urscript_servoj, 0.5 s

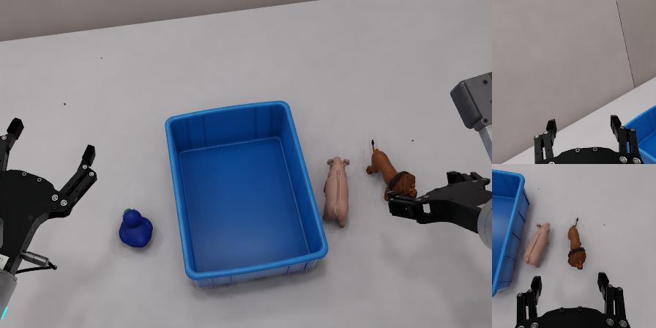R joints 22 27 -20 -108 77 68 -49, 512 -220 126, 67 11 -74, 15 -99 -1, 72. L joints -9 35 11 -89 -25 -8 -15, 596 183 219, 87 -47 11, -44 -87 -22, 72. Camera 211 53 750, 51 -10 -85, -20 -98 0
servoj([0.3836, 0.4715, -0.3539, -1.8816, 1.3426, 1.1873, -0.8607]) # right
rq_move(0) # right
servoj([-0.1532, 0.6106, 0.1844, -1.5562, -0.4367, -0.1382, -0.2604]) # left
rq_move(0) # left

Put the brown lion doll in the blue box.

servoj([0.5510, 0.5281, -0.4835, -1.7694, 1.8102, 1.1785, -1.2265]) # right
servoj([-0.1495, 0.6243, 0.1706, -1.5412, -0.4510, -0.1473, -0.2782]) # left
